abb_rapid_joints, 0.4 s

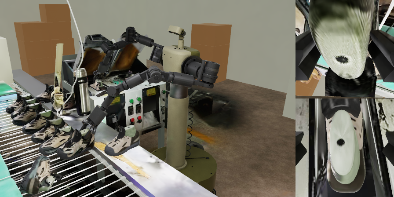R joints 21 43 -29 -79 67 89 110, 471 -711 247, 18 -62 -76, -98 -21 -6, 77. L joints -13 104 83 -40 28 -26 -62, 739 153 119, 64 -1 -77, -34 89 -30, 49. Camera 863 1675 897, -32 -88 -34, -94 34 0
T_ROB_R: MoveAbsJ [21.0,42.8,-29.2,-79.2,67.1,89.0,109.7], vmax, fine, tool0;
T_ROB_R: g_MoveTo 77.4;
T_ROB_L: MoveAbsJ [-13.5,103.6,82.7,-40.4,28.0,-26.4,-61.5], vmax, fine, tool0;
T_ROB_L: g_MoveTo 48.8;

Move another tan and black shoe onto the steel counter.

T_ROB_R: g_MoveTo 77.2;
T_ROB_L: MoveAbsJ [-13.1,104.5,80.1,-32.2,28.9,-38.6,-56.7], vmax, fine, tool0;
T_ROB_L: g_MoveTo 7.9;
